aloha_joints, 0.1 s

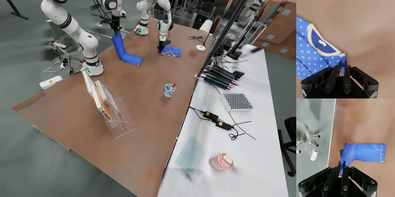R joints 81 -31 -2 -150 11 116 -25, 27 -168 273, -18 0 -98, 97 17 -17, 12. L joints -21 28 -18 -123 17 149 -26, 440 169 37, 1 -1 -100, -43 -90 0, 12. Camera 857 -1154 869, -20 55 -81, 89 45 9
[-0.371, 0.494, -0.317, -2.145, 0.291, 2.598, -0.455, 0.14, 1.411, -0.535, -0.034, -2.612, 0.200, 2.028, -0.445, 0.14]

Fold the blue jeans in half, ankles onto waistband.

[-0.397, 0.500, -0.346, -2.127, 0.299, 2.559, -0.425, 0.00, 1.384, -0.449, -0.142, -2.492, 0.205, 1.912, -0.586, 0.00]
